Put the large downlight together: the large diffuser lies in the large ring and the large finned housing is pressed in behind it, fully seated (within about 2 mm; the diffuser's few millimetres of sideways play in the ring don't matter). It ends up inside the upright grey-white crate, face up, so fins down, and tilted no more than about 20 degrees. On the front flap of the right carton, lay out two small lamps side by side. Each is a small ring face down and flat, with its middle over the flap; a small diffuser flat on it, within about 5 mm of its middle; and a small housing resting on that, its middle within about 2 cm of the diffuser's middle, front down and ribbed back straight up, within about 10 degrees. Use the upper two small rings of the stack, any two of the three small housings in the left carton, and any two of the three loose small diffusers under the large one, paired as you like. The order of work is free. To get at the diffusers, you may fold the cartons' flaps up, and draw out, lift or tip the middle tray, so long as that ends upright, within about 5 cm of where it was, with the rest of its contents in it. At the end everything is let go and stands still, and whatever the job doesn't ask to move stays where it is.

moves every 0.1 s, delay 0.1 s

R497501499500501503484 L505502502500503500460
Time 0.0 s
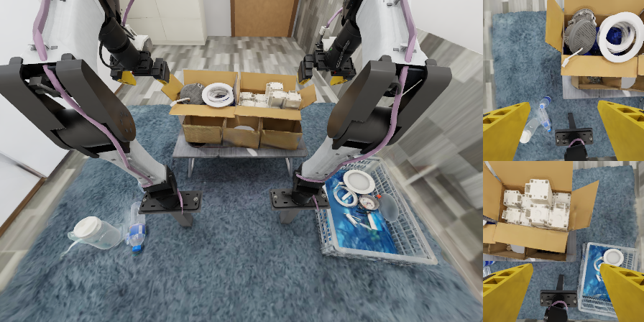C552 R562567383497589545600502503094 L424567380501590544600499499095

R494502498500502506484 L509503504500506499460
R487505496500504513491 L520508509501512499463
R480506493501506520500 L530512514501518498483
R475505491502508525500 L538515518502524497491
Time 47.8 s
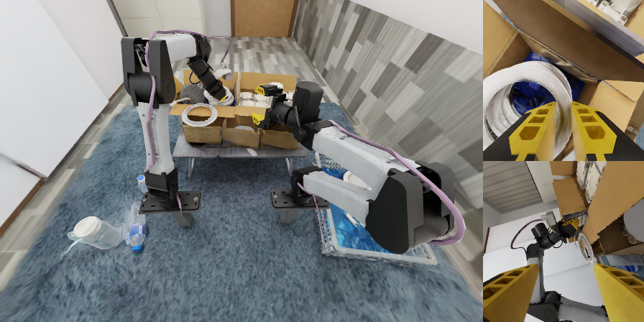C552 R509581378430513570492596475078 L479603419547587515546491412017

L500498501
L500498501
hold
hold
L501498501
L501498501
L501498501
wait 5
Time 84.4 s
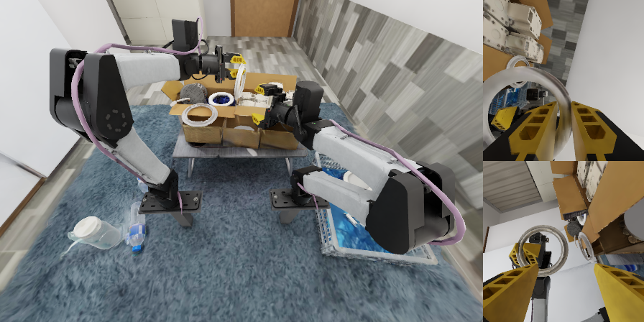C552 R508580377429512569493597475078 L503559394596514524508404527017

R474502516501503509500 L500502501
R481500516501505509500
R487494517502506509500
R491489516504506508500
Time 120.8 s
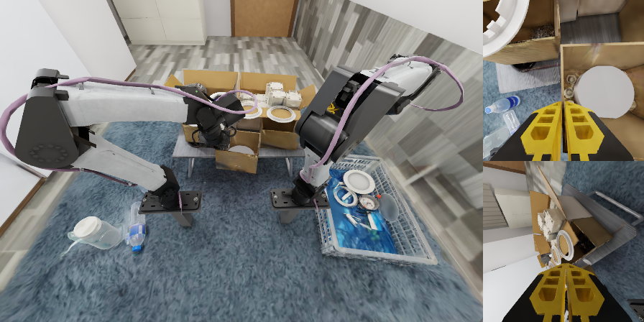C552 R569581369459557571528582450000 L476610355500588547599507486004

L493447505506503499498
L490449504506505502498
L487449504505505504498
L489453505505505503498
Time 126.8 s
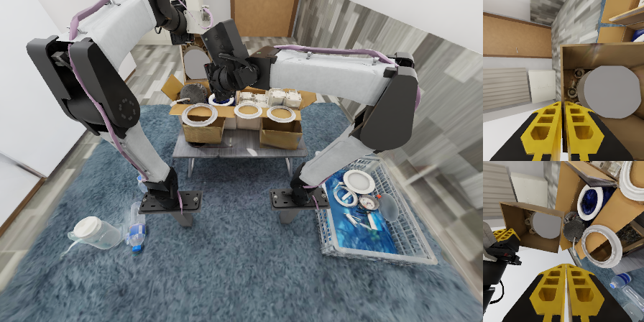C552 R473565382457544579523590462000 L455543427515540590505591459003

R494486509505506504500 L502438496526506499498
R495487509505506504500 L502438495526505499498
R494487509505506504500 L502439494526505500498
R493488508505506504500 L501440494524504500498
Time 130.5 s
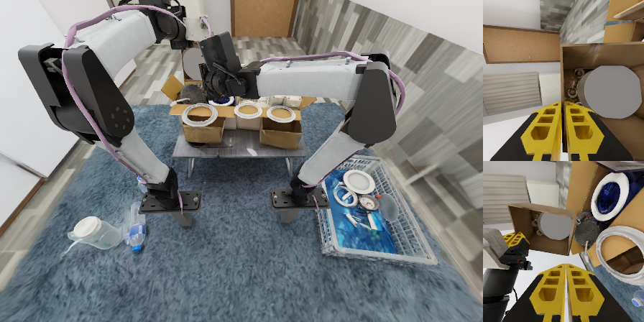C552 R468566389456530585512595472000 L455542426518529594500596470003

R487504512508491506500 L504436484528502501498
R488506511507492504500 L503437484527502500498
R489507508506492503500 L503437485526501500498
R491505507506493503500 L503436485526501500498
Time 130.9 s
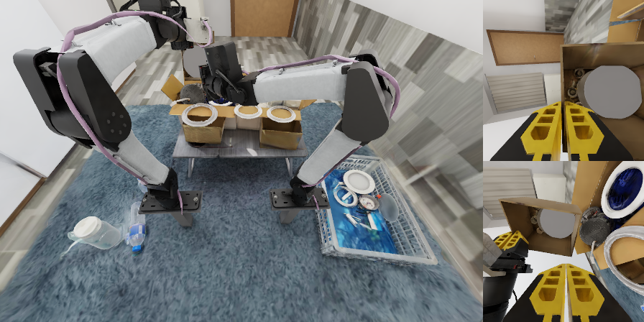C552 R465567393450522584508598479000 L456541424519524595498597476003

R492505506505493502500 L503436485526501500498
R493506506505493502500 L502437485525501500498
R493507505504494501500 L501438486524501499498
R495508504503495500500 L500438487523501499498
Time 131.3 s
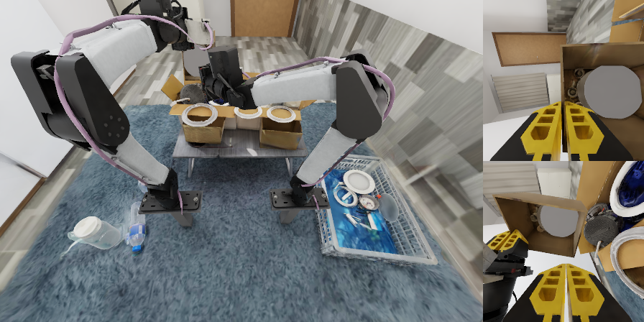C552 R464567396447516583505599484000 L457541423519521596496598479003

R495507502502495499500 L500439487523501498498
R497506500501496499500 L500440487522501498498
R498507500501496498500 L500440487522501498498
R498509500500497498500 L500440487522501498498
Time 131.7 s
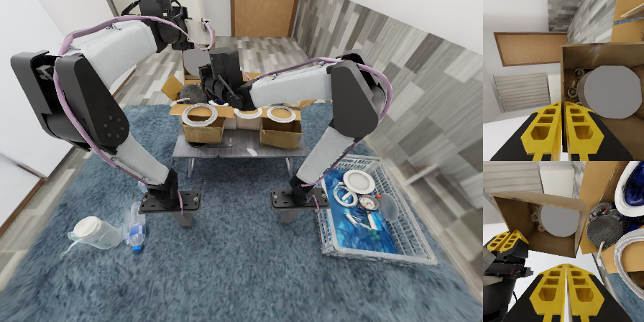C552 R463566397446513583503599486000 L457540423519520596496598480003

R498509500500497498500 L501441487522502498498
R499510500500497497500 L500441487522502498498
R499510500500497497500 L500441487522501498498
R499510500500497497500 L500440487522501498498
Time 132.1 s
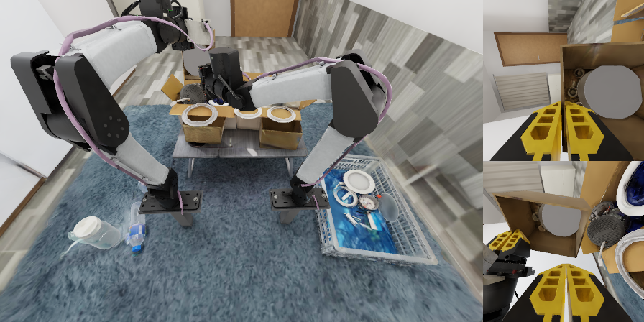C552 R463566397445512583503599487000 L457540423519520596496598480003

R499510500499497497500 L500440487522501498498
R499510500499497497500 L500440487522501498498
R499511500499497497500 L500440487522501498498
R499511500499497497500 L500440487522502498498
R499510500499497497500 L500440487521502498498
R499511500499497497500 L500441487521501498498
R499510500499497497500 L501440487521501499498
R499510500499497497500 L500440487521501499498
R499510500499497497500 L500440487521501498498
R499511500499497497500 L501440487521502498498
R499510500499497497500 L500441487521502498498
R499510500499498497500 L500441487521501498498
R499510499500498497500 L500440487521501498498
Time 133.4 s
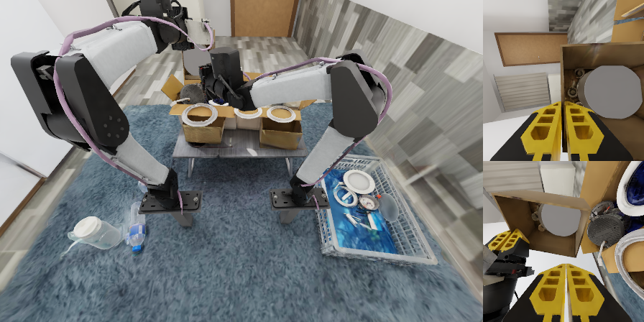C552 R463566397445512582503599487000 L457540423519520596496598481003

R499510499500498497500 L500440487521501498498
R499509499500498497500 L500440487521501498498
R499507500 L500440487521501498498
R499507500 L500440487521501498498
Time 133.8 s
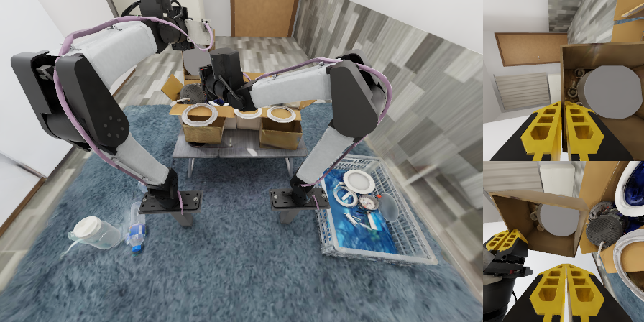C552 R463567397445513582504599487000 L457540423519520596496598481003

R499507499 L501440487521502498498
R498506502 L501438485523502498498
R498506505 L500437484524502498498
R496504511501498499500 L500437484525501498498
R495500517502498500500 L501439483526501498498
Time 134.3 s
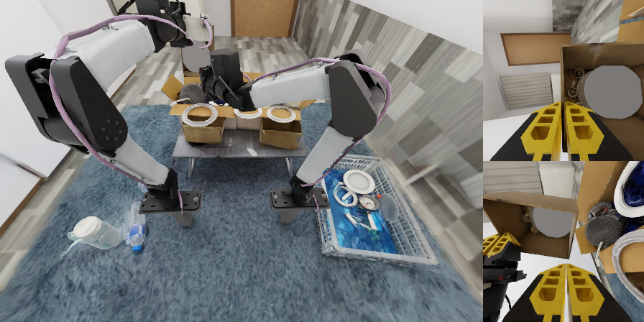C552 R463568397445514582505599486000 L457536422519515597496599486003

R494494519504498501500 L501442482526501499498
R493488519505498502500 L501442481526502499498
R493485515505497503500 L501440480526502499498
R493485512505497503500 L500438479527502498498
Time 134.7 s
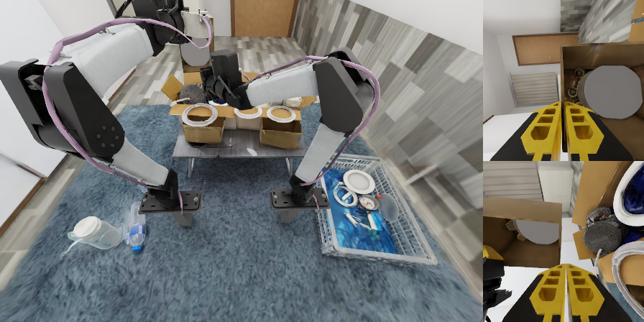C552 R462570403446514583505599487000 L457531419520506598496600494003

R494488509504497502500 L501439477528501499498
R494489508504497501500 L501442476528501499498
R495490507503498501500 L502446474527501500498
R496491506503498501500 L503450473527501501498
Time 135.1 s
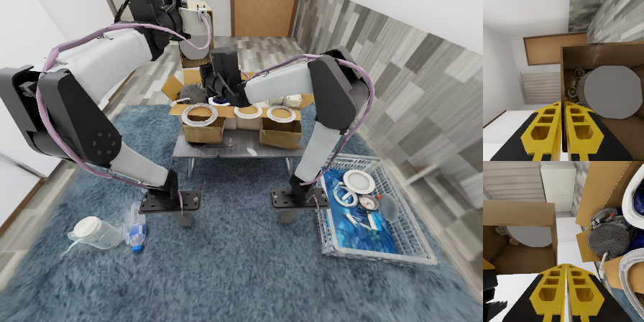C552 R461569406445512583504599488000 L457527417520496598496600504003

R496492504503498501500 L503451472527500501498
R496492503503498501500 L502452471528500501498
R497492502503498501500 L500451473527500500498
R497492502503498501500 L499451475525499500498
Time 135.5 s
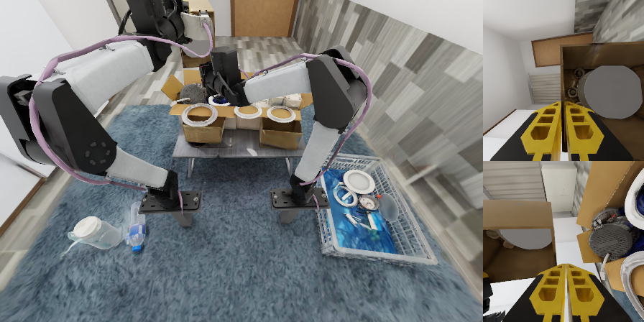C552 R461569407445511583504599489000 L459527413522489597493599513003

R497492502502498501500 L498451478523499499498
R497493502502498501500 L498452479521499499498
R497493502 L497455481519500498498
R497493502 L497457482518500498498
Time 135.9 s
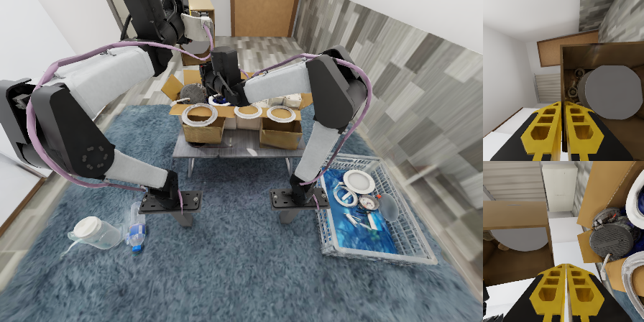C552 R461568407445511583504599489000 L459525411522483596492598519003

R497493502 L496460486515500497498
R497493502 L495462491512500497498
R497493502 L494465499506501495498
R498493501 L493467507501502493498
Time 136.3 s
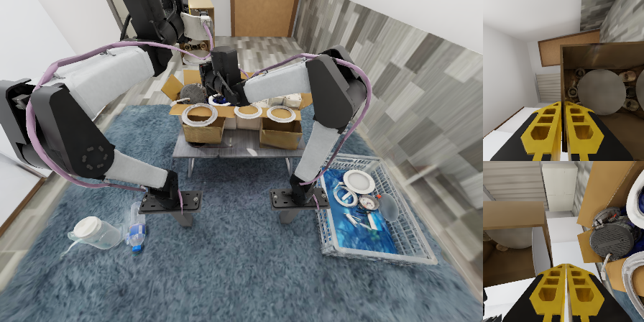C552 R461568407444511582504599490000 L459524411522483596492598519003

R498495501 L491469515497502492498
R499497500 L492474518494502492498
R499497500 L494479518492503492498
R499498500 L496481518491504491498
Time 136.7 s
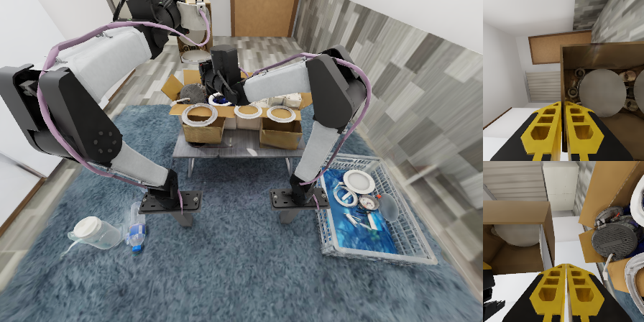C552 R461567407444510582503599490000 L456523418519495598497600506003

R500498499501499500536 L496482518491504491498
R500498498501499500536 L496482519491504491498
R501497496501499500521 L496482518492504492498
R502496493 L497482517493504492498
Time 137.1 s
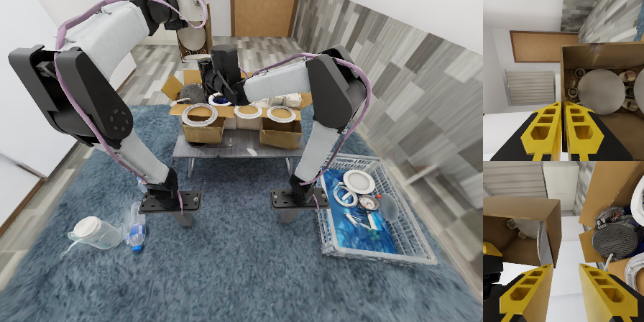C552 R461567407444510582504599490036 L454526426520512597503599488003

R503495490 L499480509498504493498
R505494488 L501479503502503495498
R506494487 L503476497506503496498
R507495486500500499500 L504471495509503497498
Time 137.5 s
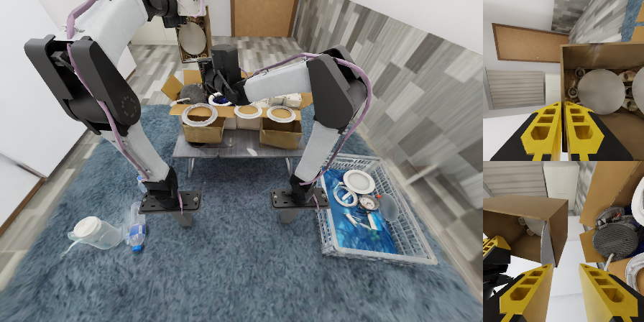C552 R461566407444509582503600491036 L452528430521523595507597475003

R505498487 L505465490516502499498
R504501488 L507461484521502500498
R504504490 L507458477525502502498
R505505492 L507449472529501503498
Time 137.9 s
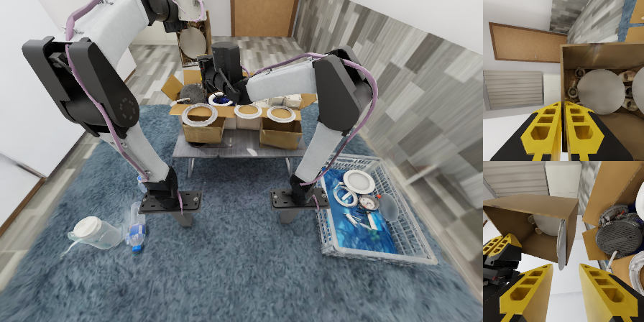C552 R461564405443508582502600492036 L453532429521523595507597475003

R505505492 L507440471533501503498
R505504492 L506437473534500503498
R505504493 L504439478531500502498
R505503493 L503443481528499502498
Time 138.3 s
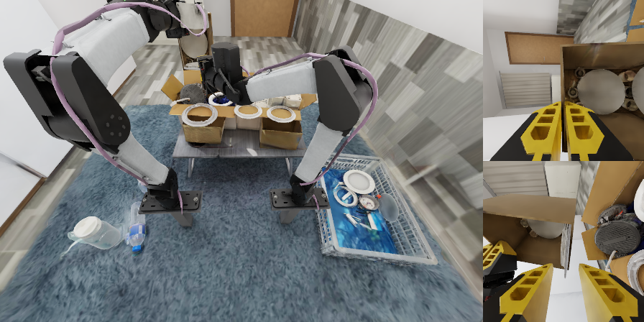C552 R461564405443508582502600492036 L455530422522512597503599487003

R505503493 L501448483526499502498
R505503493 L501452482524499502498
R505503493 L500454483522500501498
R505503493 L500452482522500500498
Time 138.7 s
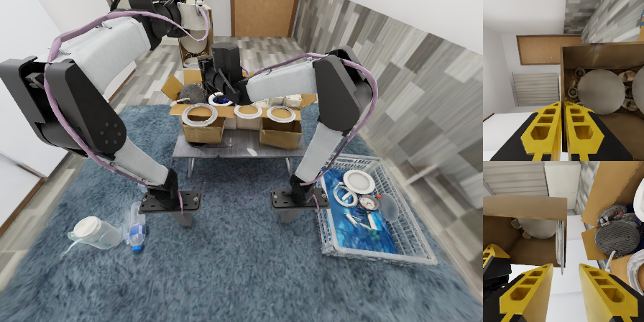C552 R461564405443509582503600491036 L456527420521504598499600496003

R504502494 L501452481522500500498
R502501496 L501452481522500500498
R501502498 L501453481522500500498
R500503500 L500454484520500499498
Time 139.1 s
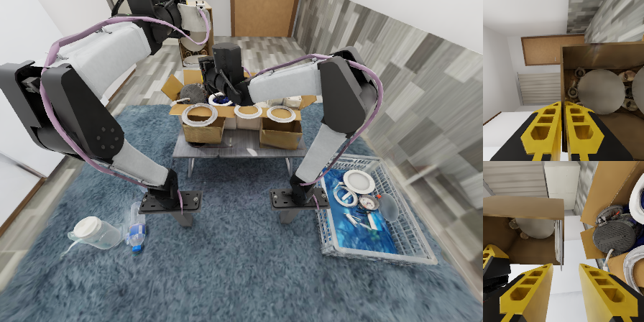C552 R462564403443509582504600491036 L457526418521500598498600501003

R500502500 L499456485519500499498
L499456486518500499498
L499457486517500499498
L499458487517500499498
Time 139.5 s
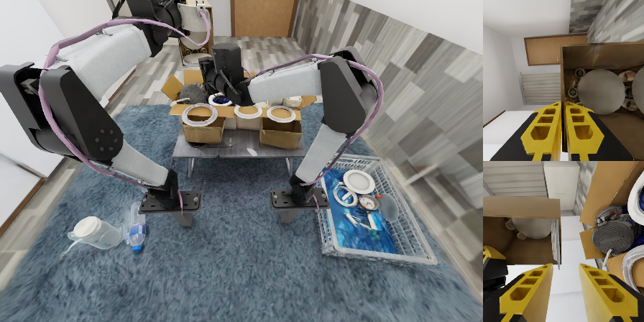C552 R463565403444510582504600491036 L457525418521497598497600503003

L500458486517500499498
L500458486517501499498
L500459486516501498498
L499459487516501498498
L499459487516501498498
L499459487516501498498
L499459486516501498498
L500459486516500498498
L499460487516500498498
L499463489515500499498
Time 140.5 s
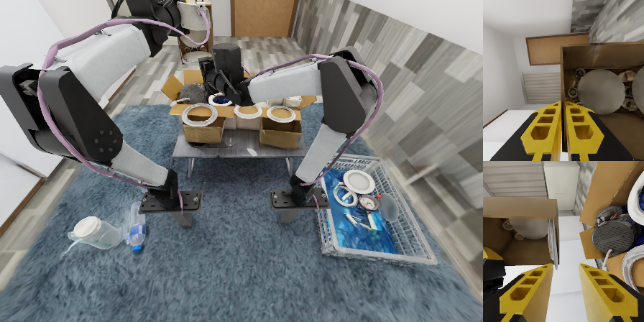C552 R463565403444510582504600491036 L457524417521495598497600506003

L500466490514501499498
L500468491513501499498
L500468491513500499498
L499468491513500499498
L499468491513500499498
L500468490513501499498
L500468491513501499498
L500468491513500499498
L499468491513500499498
L499468491513500499498
R500499500499500500505 L500469492512500499498
R500497499499500500505 L500471493511500499498
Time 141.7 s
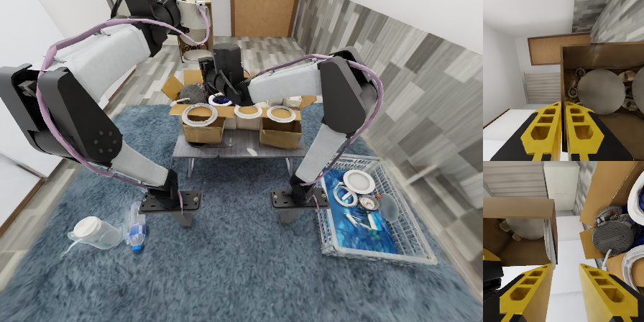C552 R463565403444510582504599491037 L457523417521494598497600507003

R501493499 L501473496509500499498
R501488498 L501475499507500500498
R501483498 L501477501505500500498
R501477497501500503500 L502478504504500500498
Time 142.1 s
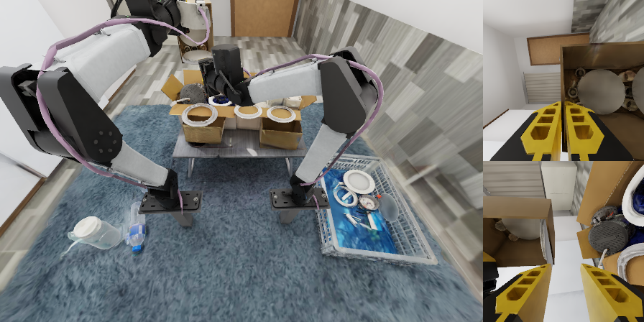C552 R463567402444513582507599489040 L457523417521495598497600505003

R501476498502500504500 L502477502505500500498
R501476499502500504500 L502478503505500500498
R501478499502500503500 L502479503504500500498
R500480500502500503500 L502477503506500500498
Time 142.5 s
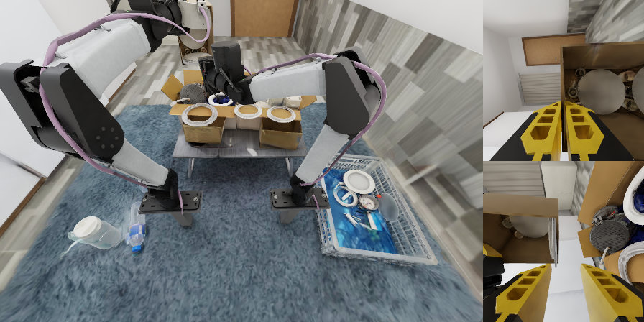C552 R463565402443513581507599489040 L457525419521500598496600501003

R501480500502500503500 L501477503506500500498
R501480500502500503500 L502477503506500500498
R501480500502500503500 L502476503506500500498
R500480500502500504500 L502475502507499500498
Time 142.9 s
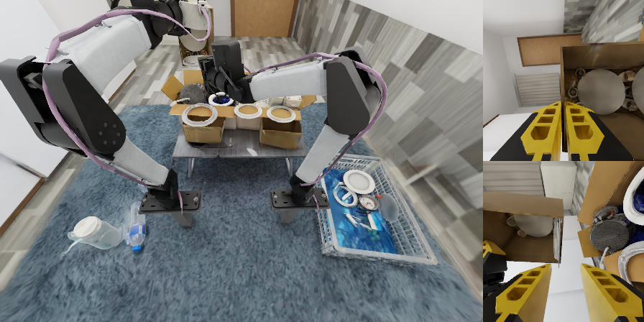C552 R463564402444513581507599488040 L457526420521504598496600497003

R500480500502500504500 L501474501508500500498
R500481500502500504500 L501474500508500499498
R500482500502500503500 L501473500509500499498
R500482500502500504500 L501472500509500499498
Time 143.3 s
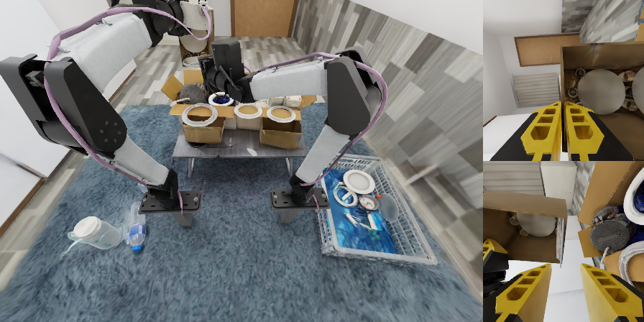C552 R463564402444513581507599488040 L458527420520506598495600494003

R500481500502500504500 L500472500510500499498
R500481500502500504500 L501472500510500499498
R500481500502500504500 L501472499510500499498
R500481500502500504500 L501472499510500499498
R500481500502500504500 L501472500510500499498
R500483500502500503500 L501472499510500499498
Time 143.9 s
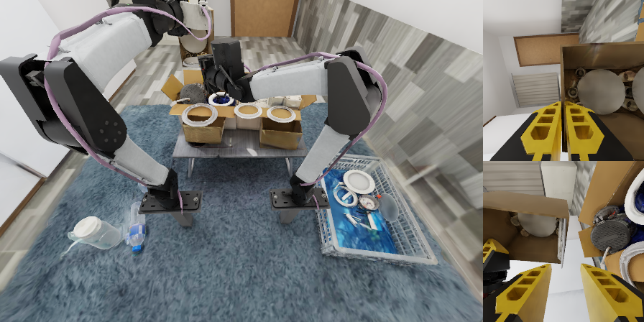C552 R463563402443513582506599489040 L458527421520507598495600494003

R500490500 L501472499510500499498
R500498500 L501472499510500499498
R500503500 L501472499510501499498
R500503500 L501472499510501499498
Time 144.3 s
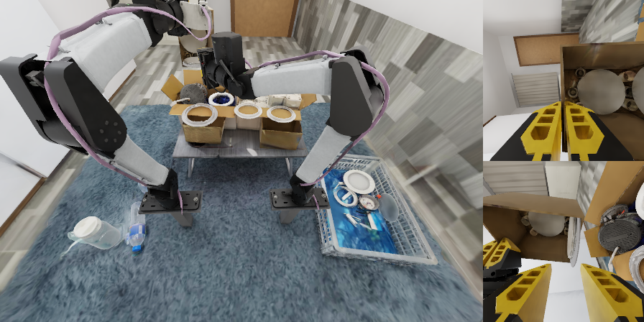C552 R463558401443510582504600491040 L457527421520507598495600494003

R500503500 L501472499510501499498
R500503500 L501473500509500499498
R500503500 L501474500509500499498
R500503500 L501475500509500499498
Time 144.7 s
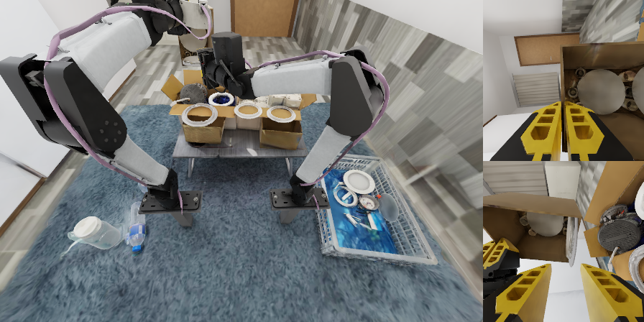C552 R463559401443510582504599491040 L457526420520506598495600495003

R500502500 L501477499509501499498
R500502500 L501477500508501499498
R500502500 L501478500508501499498
R500502500 L501478500508500499498
L500478500508500499498
L501478500508500499498
L501477500508501499498
R499502502499500501494 L501478500508501499498
R499502505498500501494 L501478500508501499498
R498502507498500501490 L501478500508500499498
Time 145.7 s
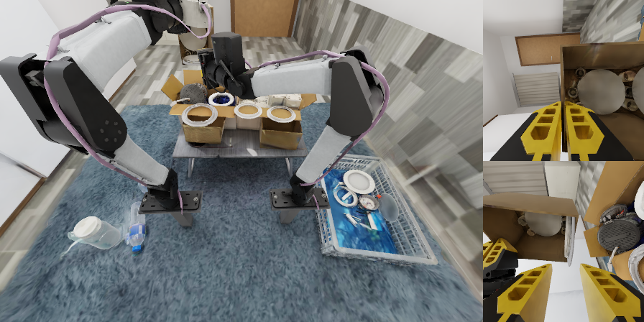C552 R463559401443510582504599490037 L458526421520505598495600495003

R497502510498500501494 L500478500508500499498
R495502509 L500478500508500499498
R495506510497499500500 L501478500508501499498
R496510511496499499500 L501478500508501499498
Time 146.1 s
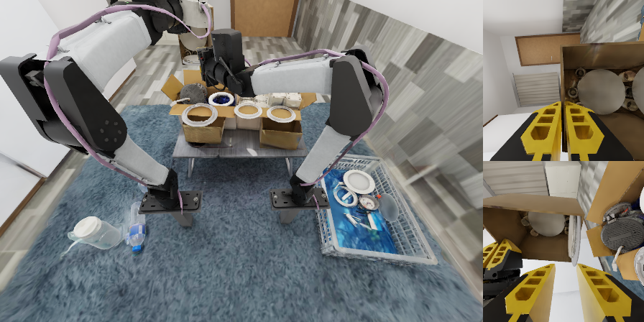C552 R463557402443509582501600490029 L458526421520505598495600495003

R496511511496499499500 L501478500508500499498
R495511511497499499500 L501478500508500499498
R495511508497499499500 L501478500508500499498
R496510507 L501478500508501499498
